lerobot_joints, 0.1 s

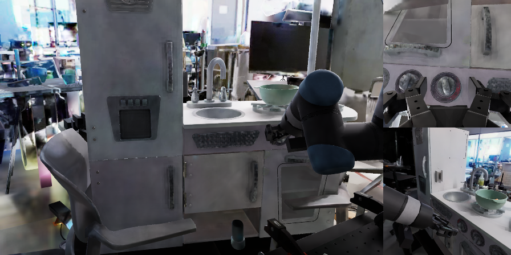R joints -201 -54 132 -221 -97 177, 586 -110 229, 69 -39 -61, 41 90 -11, 60. Camera -50 518 494, 85 -45 -26, -47 -88 0
{"j1.pos": -200.7, "j2.pos": -53.8, "j3.pos": 131.9, "j4.pos": -220.5, "j5.pos": -96.9, "j6.pos": 177.4, "grip.pos": 70}

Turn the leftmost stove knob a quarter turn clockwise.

{"j1.pos": -200.5, "j2.pos": -59.8, "j3.pos": 137.4, "j4.pos": -219.9, "j5.pos": -97.0, "j6.pos": 177.6, "grip.pos": 71}
